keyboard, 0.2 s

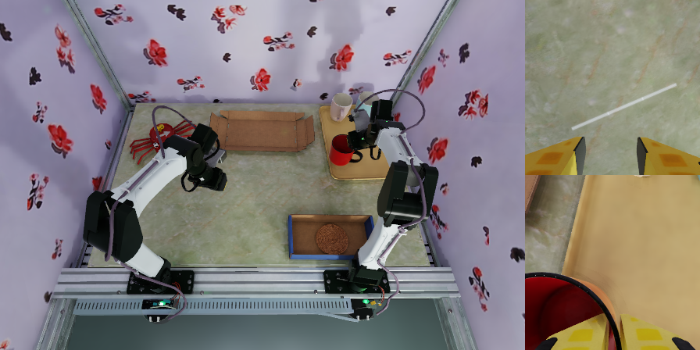R 338 829 637, -12 85 51, 97 -1 25, 7. L -142 817 447, 25 96 10, 93 -20 -32, 34. Camera 949, 1 86 51, 100 -1 0

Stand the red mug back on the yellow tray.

R> d23 w7 e1 x7 L> d3 w9 i2 e3 j2
